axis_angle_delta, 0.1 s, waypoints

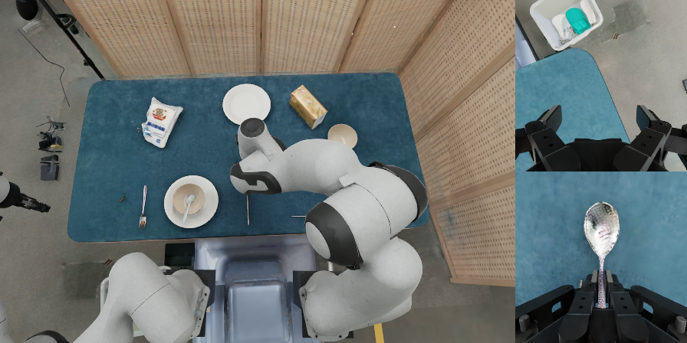R 438 12 57, -3 -1 -100, 23 -97 0, 7. L 262 704 192, -1 0 -100, 32 95 0, 85. Camera 72 4 1107, 32 -1 -95, 1 -100 1

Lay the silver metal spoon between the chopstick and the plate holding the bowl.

right position: -5.2 2.8 0.9; rotation: 0.08 -0.31 -0.95 4.4; gripper: 0.0
left position: 0.0 0.0 -0.1; rotation: 0.91 -0.25 0.33 0.3
